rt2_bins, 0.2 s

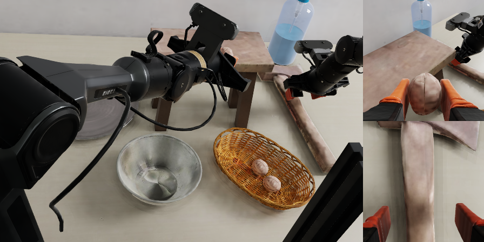R 459 -282 58, 41 5 -91, 10 -100 -1, 67. L 341 -11 249, 70 -62 -36, -67 -74 -5, 31. Camera -263 201 704, 68 -18 -71, -11 -98 14

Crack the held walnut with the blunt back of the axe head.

0 133 128 116 128 128 127 86 155 127 120 128 128 137 191
